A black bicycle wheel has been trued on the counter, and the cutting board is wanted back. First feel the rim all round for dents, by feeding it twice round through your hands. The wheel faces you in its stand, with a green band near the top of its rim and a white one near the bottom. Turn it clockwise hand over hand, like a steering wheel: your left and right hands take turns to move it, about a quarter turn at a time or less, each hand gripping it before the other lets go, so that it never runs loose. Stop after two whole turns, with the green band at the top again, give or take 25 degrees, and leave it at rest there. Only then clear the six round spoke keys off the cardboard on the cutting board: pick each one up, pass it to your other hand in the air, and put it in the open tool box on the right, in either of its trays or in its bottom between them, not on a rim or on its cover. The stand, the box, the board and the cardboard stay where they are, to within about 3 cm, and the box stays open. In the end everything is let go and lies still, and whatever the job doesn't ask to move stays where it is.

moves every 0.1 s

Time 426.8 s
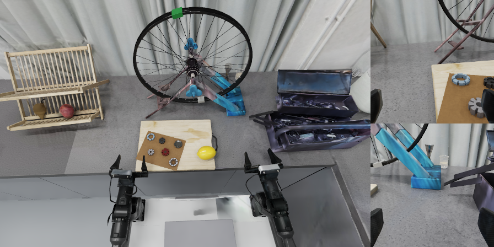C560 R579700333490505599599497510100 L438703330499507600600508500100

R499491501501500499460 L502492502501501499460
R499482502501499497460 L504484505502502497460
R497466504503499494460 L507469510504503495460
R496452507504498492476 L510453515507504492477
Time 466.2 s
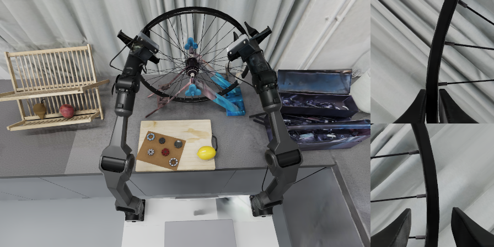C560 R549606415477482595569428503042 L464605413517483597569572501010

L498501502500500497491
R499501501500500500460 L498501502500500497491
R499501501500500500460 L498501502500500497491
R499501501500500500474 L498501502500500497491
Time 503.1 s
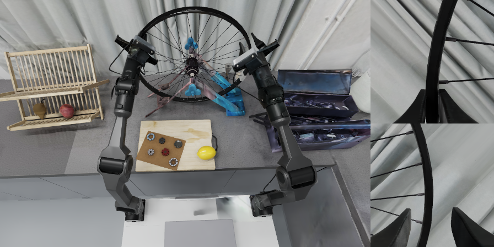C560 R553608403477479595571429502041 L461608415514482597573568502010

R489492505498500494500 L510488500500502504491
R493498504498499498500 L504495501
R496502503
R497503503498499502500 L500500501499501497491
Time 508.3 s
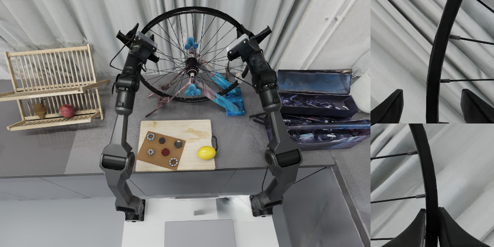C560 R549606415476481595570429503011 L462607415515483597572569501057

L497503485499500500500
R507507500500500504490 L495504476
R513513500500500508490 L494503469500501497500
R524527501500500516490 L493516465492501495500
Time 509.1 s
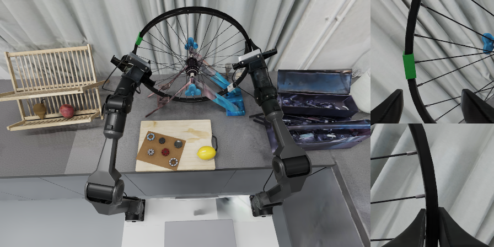C560 R562622415485473595590457502011 L458624394515510598579558482057

R528571503499499537490 L495586467456497488500
R520574503498499537490 L495590468457494488500
R514576503498499538490 L494592468459493489500
R506573503498499536490 L494593469461491490500
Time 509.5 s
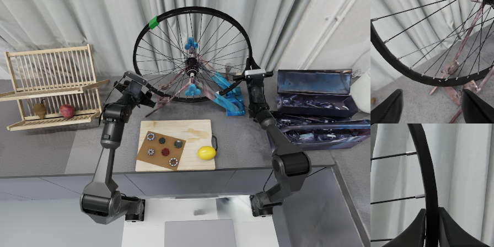C560 R569644416496470595600493502011 L456651381513549586588534467057

R500569503498499534490 L493594470462490492500
R497556503498499528490 L493594470463488493500
R495545502498499523490 L493594470464488494500
R496529502498498515490 L492592470465487496500
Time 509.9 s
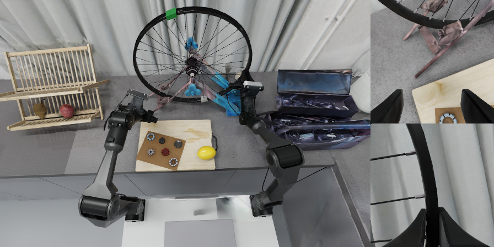C560 R569660416505471596598520501011 L454679370509576565594514470057

R497517501498498510490 L492590469466487497500
R498511501498498506490 L492582472468487499500
R498509501498498505490 L492576474469489500500
R498509501498498505490 L493564477472491501500
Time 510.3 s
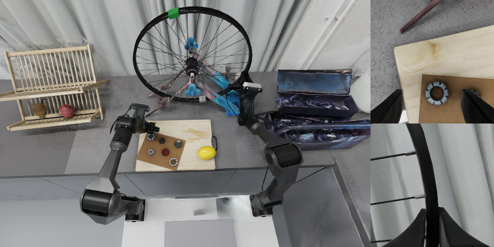C560 R569661416505472596598522501011 L452700362506589545598504480057

R498509501498498505490 L494554478475492502500
R498508501498498505490 L496538482481495502500
R499507501498499504490 L496527485485497502500
R499505501499499503490 L497521486488499502500
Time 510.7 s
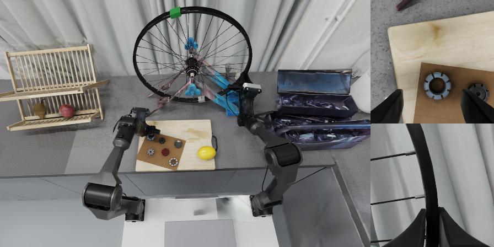C560 R568663416506473596597524501011 L451707360505593537599501484057

R499503500 L497519486488499502500
L497519486488499502500
L497519486489499502500
L497515488491499502500
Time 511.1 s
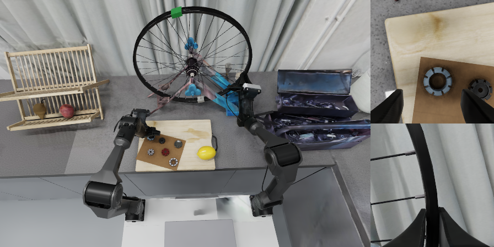C560 R568664416505473596597526502011 L451710358504595532599501485057

L498510491493500501500
L499505495496500501500
L500502497
hold
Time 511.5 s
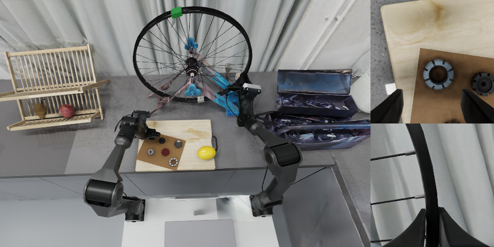C560 R568664416505473596597526502011 L451712356503596527599501485057

hold
R500499500500500500524
R500499500500500500524
R500499500500500499517
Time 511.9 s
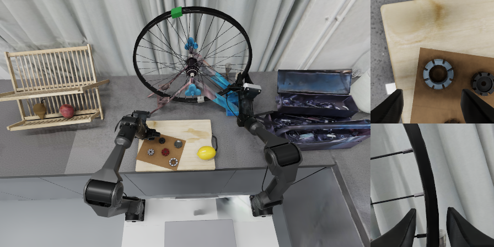C560 R568665416505474597596529503032 L451712356503596527599501485057

R501497500500501497500
R501497500501501497500
R501497500501501497500
R501496499
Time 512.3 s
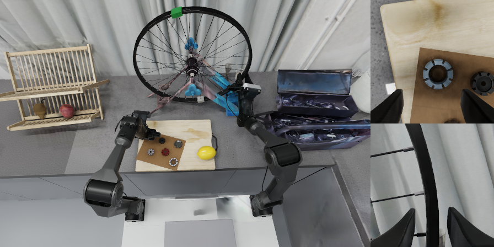C560 R568665416505475597596528502033 L451712356503596527599501485057

R501496499
R501497499
R501497499
R501497499
R501497500
R501497500
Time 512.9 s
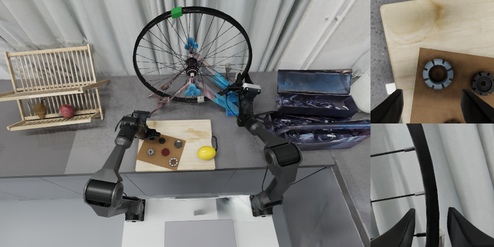C560 R568665416505475597596527502033 L451712356503596527599501485057

R501498500
hold
hold
hold
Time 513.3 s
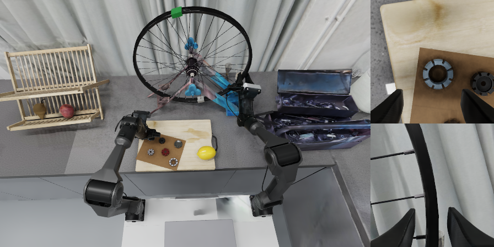C560 R568664416505474596596527502033 L451712356503596527599501485057

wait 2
R500500496 L502506503496500500500
R500500493 L504512505493500501500
R499500489 L507519507490500502500
R499500486 L508524508489500502500
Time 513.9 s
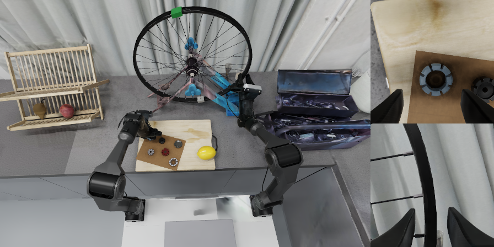C560 R569664414506474596596527502033 L452716358502598520599501485057

R498501480 L505521506492500501500
R497501474 L502517503496500501500
R497502472 L501513502
R498502474 L501511502
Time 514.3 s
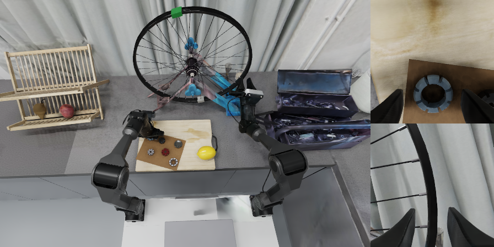C560 R569663407505473596597526503033 L453721359501599515599501485057

R499504483 L500509500
R500505491 L500506499
R500506497 L500503498
R499506499 L500503498
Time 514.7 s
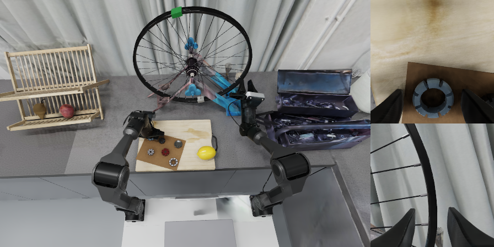C560 R569662404505472596596526503033 L453722360501599515599501485057

R499506499 L500503498
R499506499 L500503498
R499505499 L500503498
R499504499 L500503498
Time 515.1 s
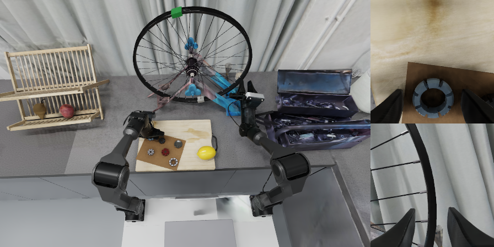C560 R569663403505473596596526502033 L453722360501599515599501485057

R499502500 L500502498
L500502499
L500502499
L500502499
R498500494497498505540 L500502499498500500460
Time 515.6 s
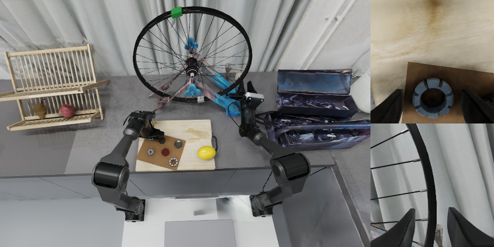C560 R569663403505474596596527502040 L453722360501599516599502485050

R495500487494497509540 L500502499498500500460
R491501476489493518525 L499502499498500500460
R488503470485490525506 L499502499498500500465
R484504462482486532500 L499496498501500500465
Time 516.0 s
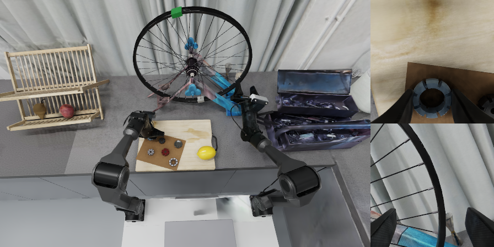C560 R567661394503484599589546505072 L453722360501599516599502485036

R481505457480484537500 L499490497503500499465
R479507454479482539500 L500481496507500498490
R477509454478481540500 L501471494510500496490
R475511453477479539500 L512457492515502490490
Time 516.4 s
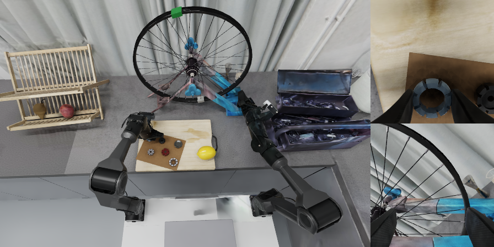C560 R562659377487502599559581506072 L453719357502598520599501485036

R472512453476478539500 L524448490519504484490
R472513451476478538500 L542444484521509475490
R471513450475478538500 L555443480521512469490
R470513448475478539500 L564441478521515466490
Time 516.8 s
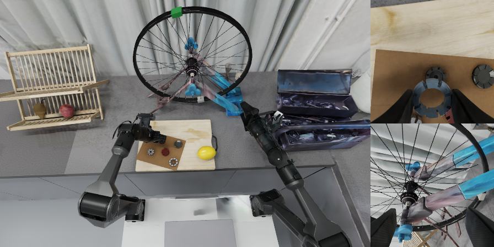C560 R557658359464511593519598496072 L466704351528589536595480475036

R467513446474477539500 L568439477521516465490
R461512445474474539500 L569438477520516465490
R455511445474471539500 L568436477518516464490
R447510454475468535500 L567434476516516464490
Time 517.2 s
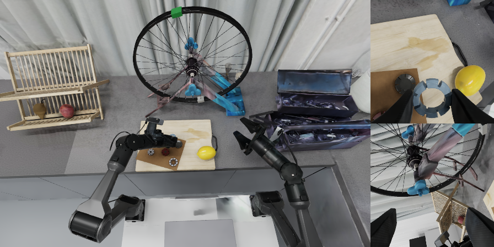C560 R548659340440510579484596476072 L489689342563566541577456453036

R443508462475466531500 L567432476514516464490
R448507475477469523500 L562435477510515466490
R453507484479472518500 L556438479507513469490
R460508492481477513500 L544447484504510474490
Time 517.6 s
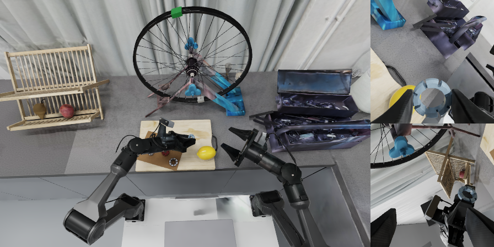C560 R535660330420508560476587456072 L509674334586539533551442436036

R465506495483481511500 L534456489502507479490
R468505496485484509500 L521465496502503485490
R471503497486485509500 L512472500502501490490
R478501499488489508500 L507476501502500492490
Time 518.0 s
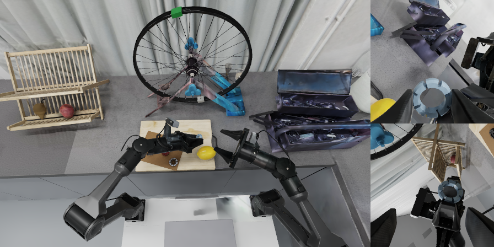C560 R528662329414510550478581446072 L515669332590531530543438434036

R483499500490491507500 L505478501501500493490
R486499499492492506500 L504478501501500493490
R487499499492492506500 L504478501501501493490
R487499499492492506500 L504482500501501494490
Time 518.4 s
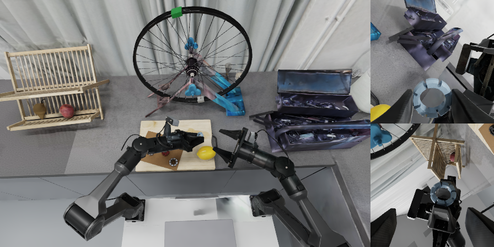C560 R527662329414510550478580445072 L516666333591527530541438433036

R487499499492492506500 L502489500500501496490
R489499497494493505500 L501495499
R492498494496494504500
R494498494498495502500
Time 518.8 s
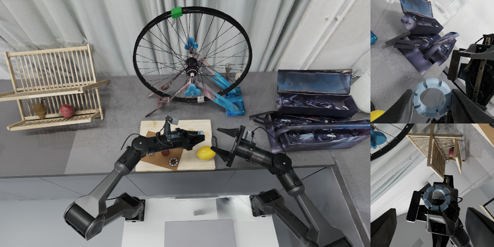C560 R525662330412510546477576439072 L517664333592525530539437433036

R496499495499496501500
R498500497
hold
hold
